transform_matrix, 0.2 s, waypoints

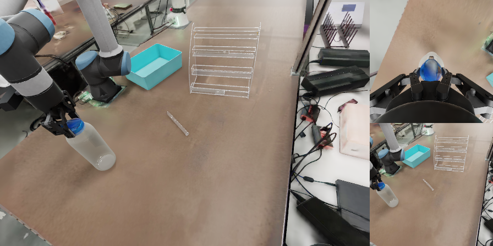R 329 -372 262, 0 1 -100, -53 85 1, 58. Camera 840 -540 661, -34 56 -76, 91 41 -11
matrix: -0.850 -0.527 -0.004 0.329 -0.527 0.850 0.006 -0.372 0.000 0.007 -1.000 0.262; gripper: 0.058

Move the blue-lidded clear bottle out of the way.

matrix: -0.850 -0.527 -0.002 0.330 -0.527 0.850 0.003 -0.372 0.000 0.003 -1.000 0.265; gripper: 0.018
